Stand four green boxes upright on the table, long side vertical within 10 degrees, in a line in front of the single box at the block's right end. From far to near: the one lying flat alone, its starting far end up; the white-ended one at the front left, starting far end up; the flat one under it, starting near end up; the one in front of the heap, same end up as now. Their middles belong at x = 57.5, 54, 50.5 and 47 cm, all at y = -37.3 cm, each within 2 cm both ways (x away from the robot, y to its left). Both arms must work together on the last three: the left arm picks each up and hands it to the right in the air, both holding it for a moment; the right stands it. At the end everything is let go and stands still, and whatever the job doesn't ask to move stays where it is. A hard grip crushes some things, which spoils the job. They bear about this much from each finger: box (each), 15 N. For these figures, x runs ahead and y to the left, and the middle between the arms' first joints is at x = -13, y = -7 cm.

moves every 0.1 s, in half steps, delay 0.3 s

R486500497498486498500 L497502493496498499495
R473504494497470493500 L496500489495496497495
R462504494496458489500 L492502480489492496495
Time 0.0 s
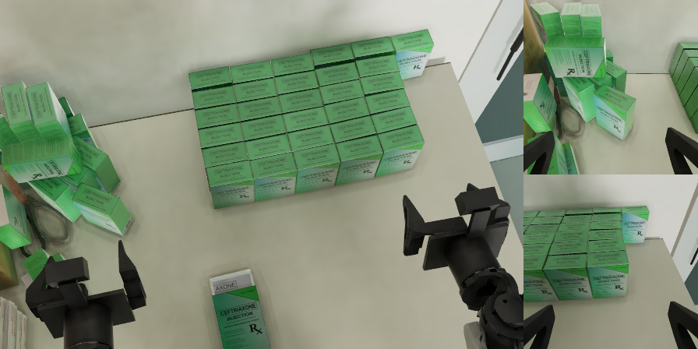C567 R560712333481536591598502519089e587699176 L441709311480535592598500522089e480700156

R474504497498468489500 L495496487493494496495
R470502498498464489500 L497496485493494496495e495498493
R470504496498470491500 L500496490495496497495e485498493
R462504494496462491500 L495498483490494498495
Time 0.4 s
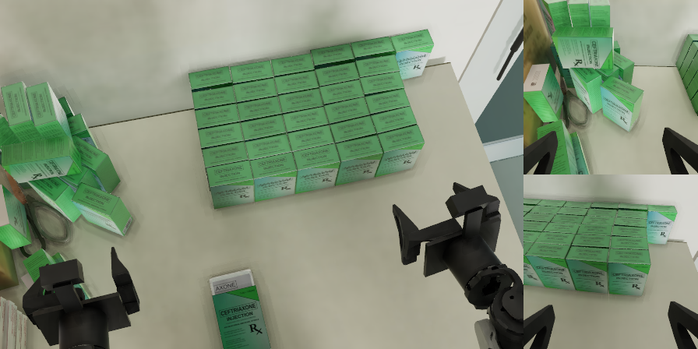C567 R556712331468538587594500535089e595699178 L439710308478539589597500524084e481700156

R478504500498472491500 L500498490494496499500
R472504498498464489500 L497496485493494496500
R476504497498472491500 L498498489495496497500e493498496
R465504493496462491500 L495498483491492496500e493498496
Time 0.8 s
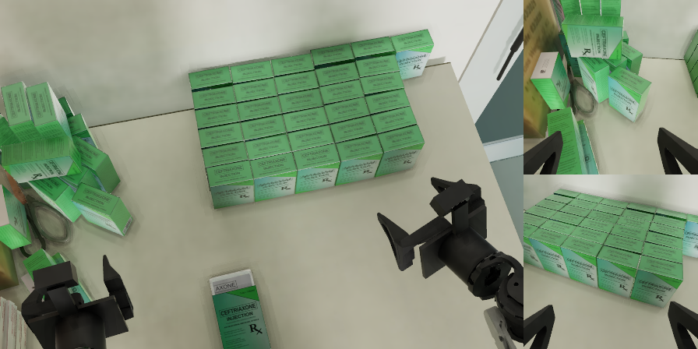C567 R548711330449541575582497557089e609699186 L438711305474545585596500529076e480700155

R478504500498472491500 L498498489495496497500
R469504500498460489500 L497496485493496496500
R462504498498452487500 L494500478487492495500
R466504495498460489500 L493498484491494496500
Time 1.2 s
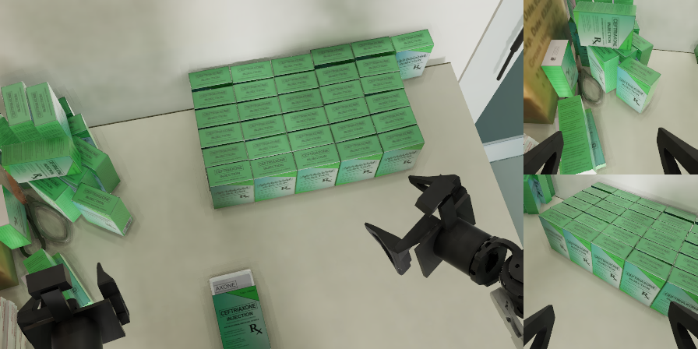C567 R542711328435545561567495574089e621697197 L436711302471551581594499534075e481699154

R476498507500460488500 L497496487493494494500e494500499
R471502504500458488500 L495498483491492494500e490500500
R467512491498458489500 L495496487492494498500
R476500507502464490500 L496494489492496498500
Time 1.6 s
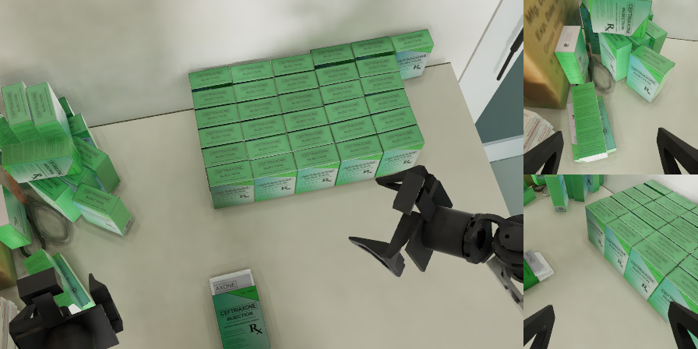C567 R535711327424550540543493590089e631695213 L434712298469557576592500538075e482699154

R488500510502474492500 L498496491494498499500
R476506499500466492500 L497494493496496499500e484500497
R481506504502472492500 L502492498e475500495
R475514493500466490500 L503494496498500498500
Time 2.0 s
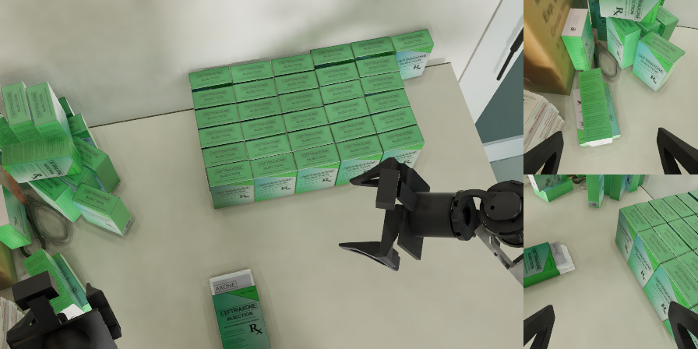C567 R527712324418554517517495598089e636692227 L433713295467563571591501542075e481699154

R483506505504472493500 L500494498
R480504508504468493500 L502494500
R483508503502472492500 L504494503e473500494
R476510499502466492500 L504494503e467498493
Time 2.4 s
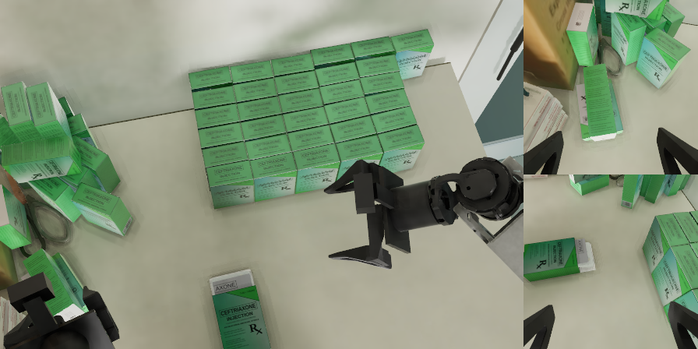C567 R522713322418557498494495600089e636690240 L433713294467564569590500544075e478699154

R481506504503472495500 L505494503
R474510499503466495500 L502492502
R481508504505474495500 L505496503
R471516490501464494500 Le467498493
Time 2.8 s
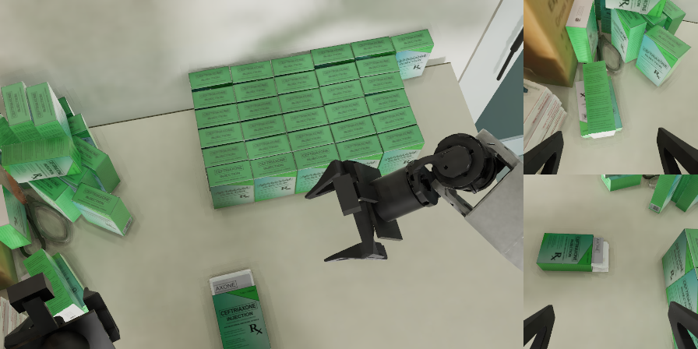C567 R518715320424561480471496596089e633689251 L433714294467565568590500544075e475699153

R476508499503474496500 Le457496491
R467512493503460495500
R461518492506450493500 L492498498
R451528480506436491500
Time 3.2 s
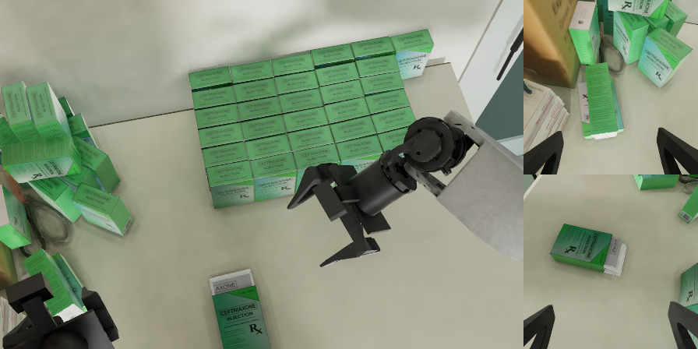C567 R514717318432564464450496587089e627688261 L434713294468565568590499544075e474699153

R440520486507438495500e421476596 Le460494494
R446522485507438497500e425466595 Le451494492
R453528482507432495500e420464592
R454536484509428494500e405466585 L494498499
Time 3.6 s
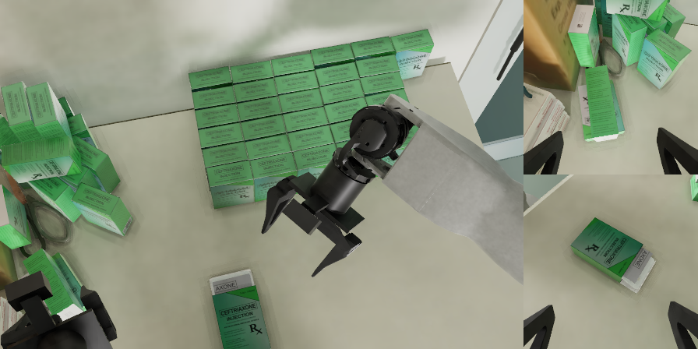C567 R509722314449567446426498567089e617688271 L432713294467565569590500543075e470699152

R448538483511428496500e395468576
R437532477511428498500e393452584 L504502499e456492493
R440526475509434498500 Le444490493
R459520490509448498500e421434576
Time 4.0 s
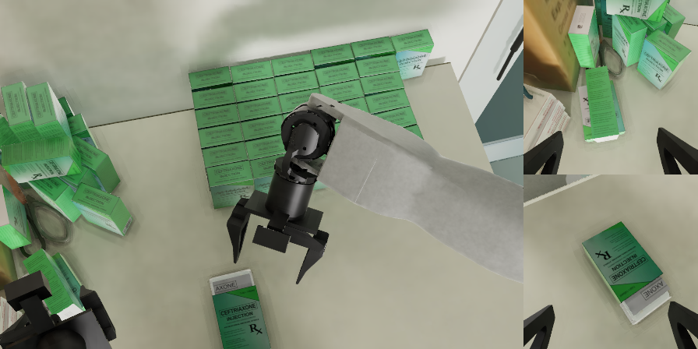C567 R500729308481571432403499526089e602683287 L432712294467565569590501543075e464698151

R469516500509458498500e432440564 L492498498
R485508511507478497500e461460539 Le474496499
R493498515504494499500 L506502499e474496499
R499496514
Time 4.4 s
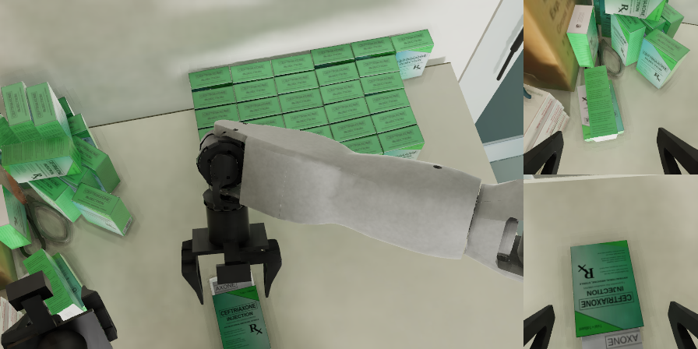C567 R489734300509573432401498485089e585675299 L432712294467565569590501543075e458697150

R507506504 L496500499
R508510502
R508508502
R508506502
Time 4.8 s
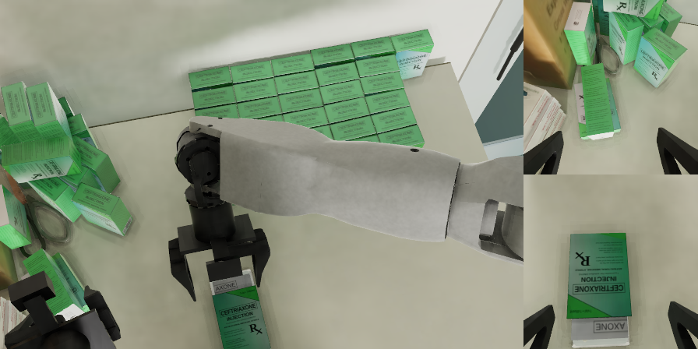C567 R487733302513575435402498478089e580670304 L434713294468565569590499543075e457697150

R504504503
hold
hold
hold
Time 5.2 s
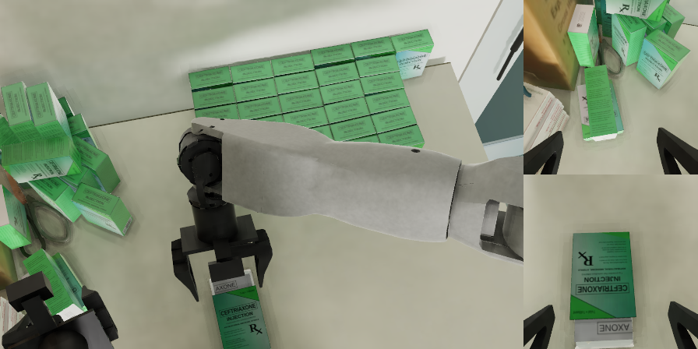C567 R488734303514575435402499478089e580670303 L433713294467565569590500543075e456697150

hold
R507514495
R513526495500496500500
R513536495e499482514
R509540498e494474521
R503534507
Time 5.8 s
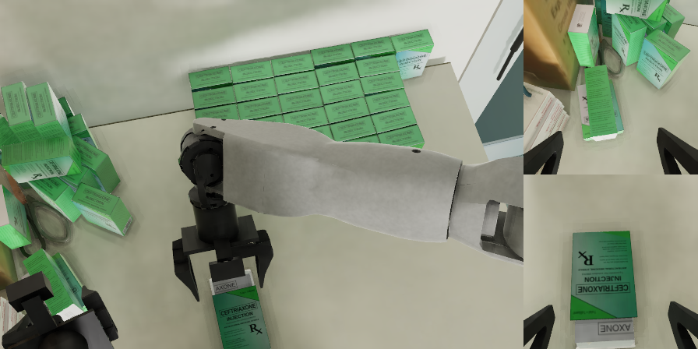C567 R488734303513575435402499479089e581671303 L433713294467565569590500543075e456697150

R494518521
R496524511e486488509
R494528499e482490509
R496516501502496500495
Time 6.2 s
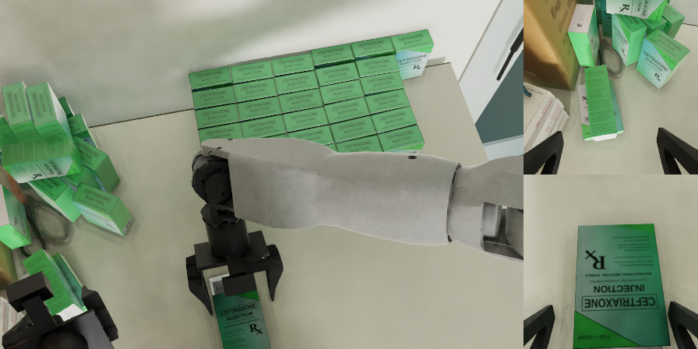C567 R492745301515574434402501478089e581669304 L433713294467565569590500543075e456697150

R491496506502500502495
R495496503500500500495
R497496505500500500495
R497496505502500502495
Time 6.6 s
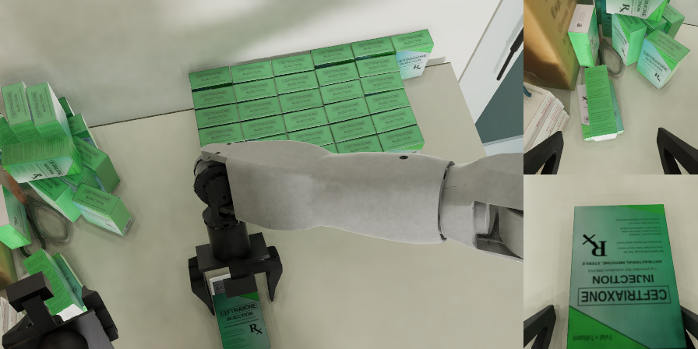C567 R492749301516574435403501477086e579668305 L433713294467565569590500543075e456697150

R495496503502500502495
R497496504500500500495
R500498502500500500495
R498500500500500500495
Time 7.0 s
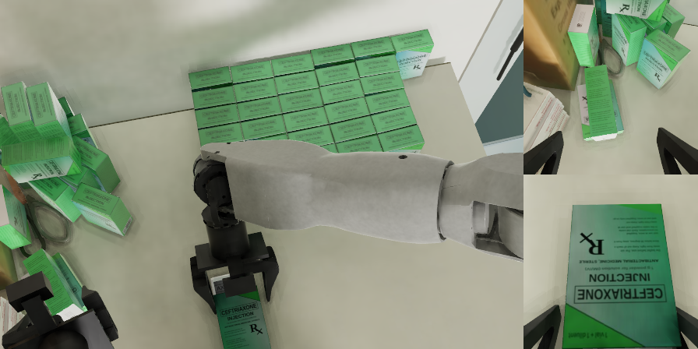C567 R492749301515574435402500478079e579668305 L433713294467565569590500543075e456697150

R500500500500500500495
R500500500500500500495
R500500500500500500495
R500500500500500500495
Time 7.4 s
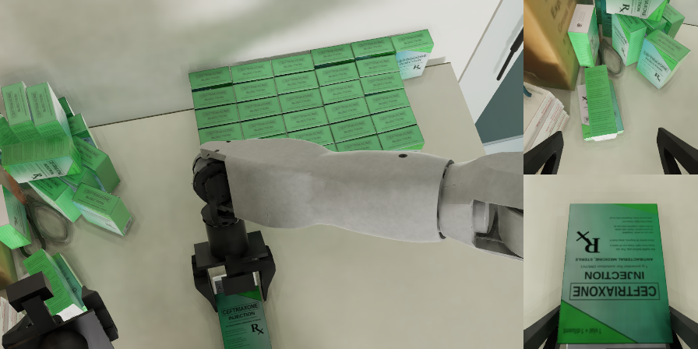C567 R491749301515574435402500478071e579668305 L433713294467565569590500543075e456697150

R500500500500500500495
R500500500500500500495
R500500500500500500508
hold
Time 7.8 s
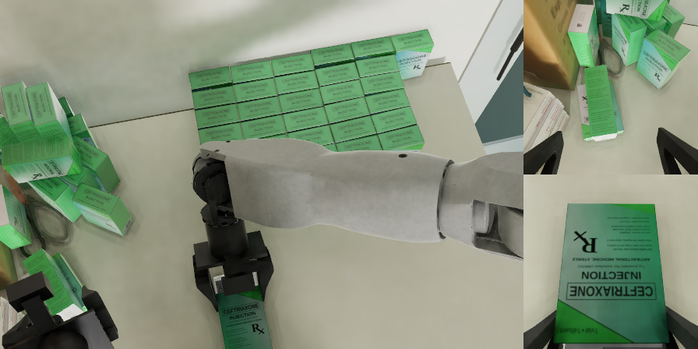C567 R491749301514574435402500478067e579668305 L433713294467565569590500543075e456697150

hold
hold
R500472500
R500442500
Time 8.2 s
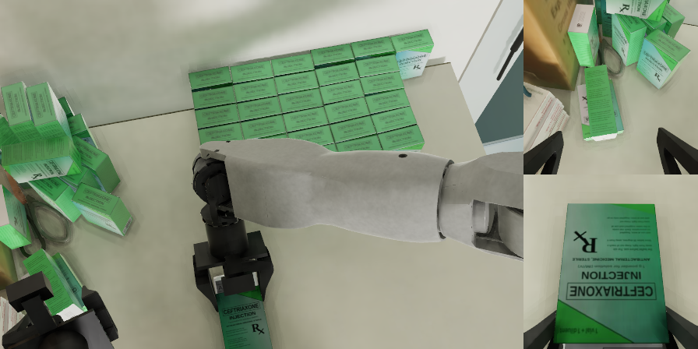C567 R491749301514574435402500478067e579668305 L433713294467565569590500543075e456697150

R506412511505500503500
R513402525513500505500 Le471494500
R550410555531500506500e584422540 Le465494499
R573420574547498512500e609416535 L498498502
R593422593558498514500 L495498503
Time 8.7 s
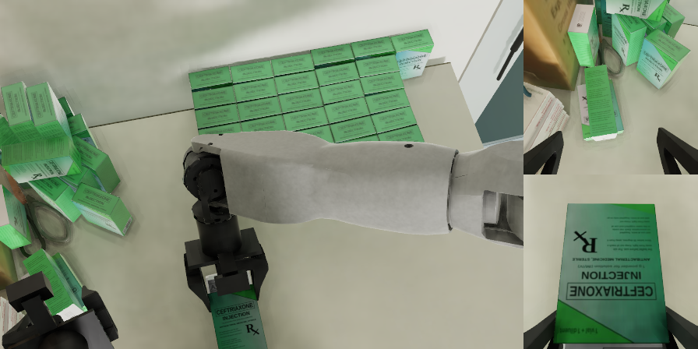C567 R489740300514575435403498477067e580665308 L433713294467565569590500543075e456697150

R604424601566498516500 L499504504500498500500
R609422604572498519500e653438478 L499504504500496500500
R613416607576498520500e661446462 L499506504e487500503
R622412613580498520500e669452445 L497504505502494500500e487500505
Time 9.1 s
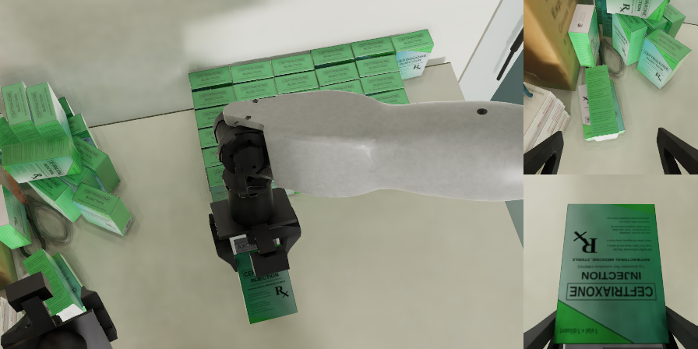C567 R501723313509592462403499474067e600650313 L433713294467565569590501543075e452696150

R630406621585498522500e674452427 L494506507
R639400627591498525500e680450410 L493508507502496502500
R639398627591496525500e673450401 L494508507504494503500
R620414602574498519500e642458413 L497506504
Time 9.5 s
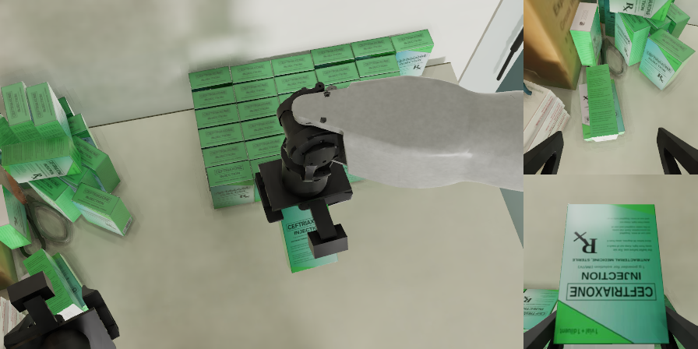C567 R513713327501600493404499472067e618643311 L433714294465564568589500546075e452696150

R629422608572498517500e638458404 L497506505
R602444582553498511500e604468423 L495502505
R614450593551498510500e598468418 L494504507502494500500e516508509
R621468605541500508500e585470422 L494506507502494500500e525510509
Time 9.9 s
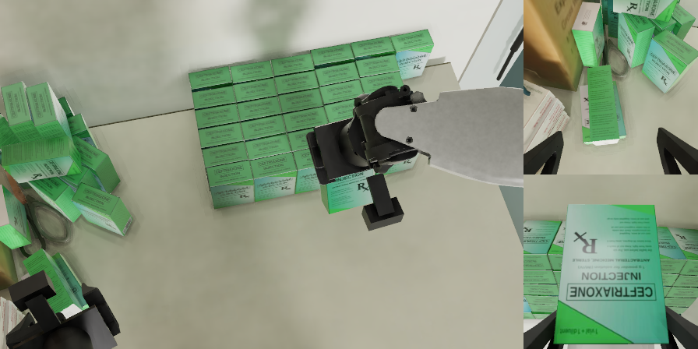C567 R529701345489594533404499471067e639637300 L432715295463563568588501548075e452696151

R626486612533502507500e569474431 L496510507502492498500
R629506616524506503500 L497508505502494500495
R620516610516504503500 L494506507502494500495
R601534604512502502500 L495504505502496500495
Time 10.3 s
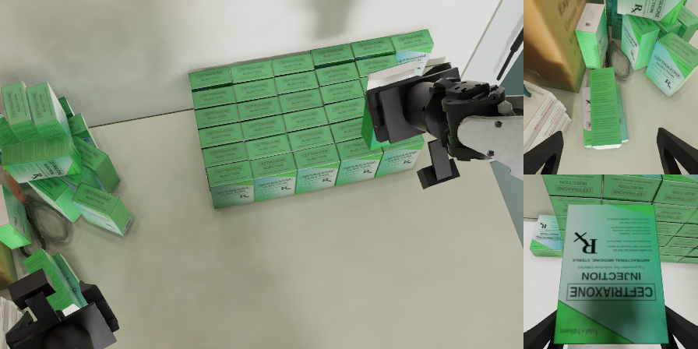C567 R546692363479577560406500467067e655632288 L431717296460563567587501550075e455698152

R586550599512504500500 L497506505502496500495
R545576568506502501500 L497504505502496500495e521506506
R512598539502500500500 L499504504500496500495e525508509
R483608515e464558517 L501504504500496498495
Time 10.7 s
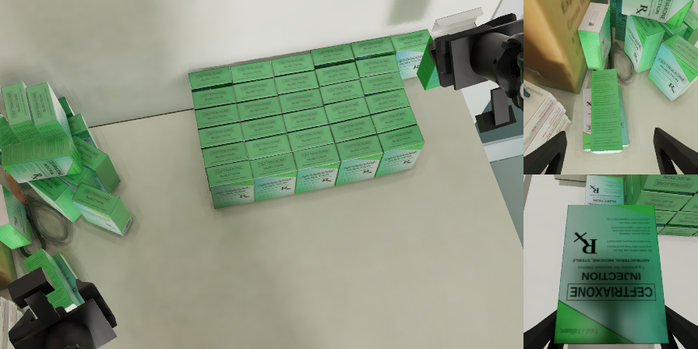C567 R566693383478569569405502469067e662629281 L430718297458562567585501553070e457698153

R465606503e460564518 L499504504500498500495
R468596496 L498502502500498500495
R473582494
R486544497
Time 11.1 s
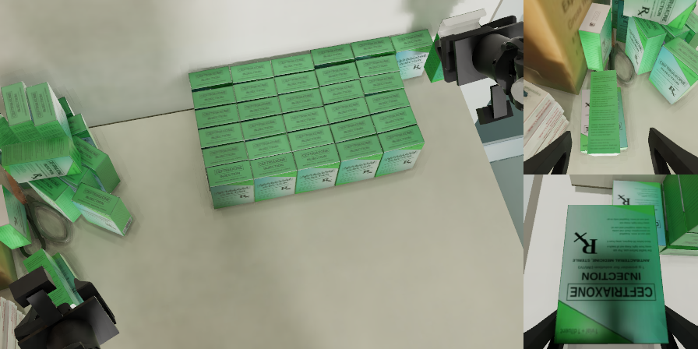C567 R572711395480566572404503471067e657636284 L430718298457561566584500555061e461699154

R496516499 Le506502501
R501496504 Le506502501
R505494505
R504496503
